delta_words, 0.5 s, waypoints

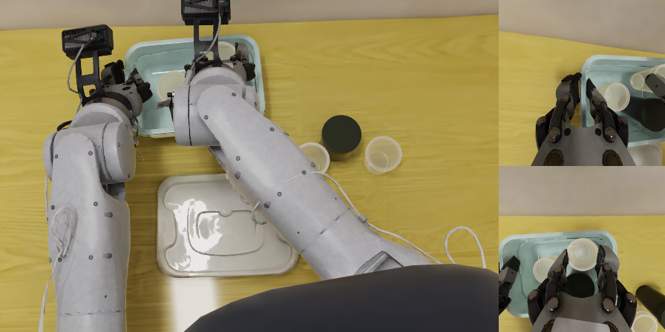R -45 921 402, -2 76 65, 100 -1 4, 51. L -192 936 377, 3 69 72, 98 -15 10, 8. Camera 1008, 0 97 24, 100 0 0

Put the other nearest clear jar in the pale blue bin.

R left 1 down 20 near 3 tipaway 0 close 40 L right 0 close 8
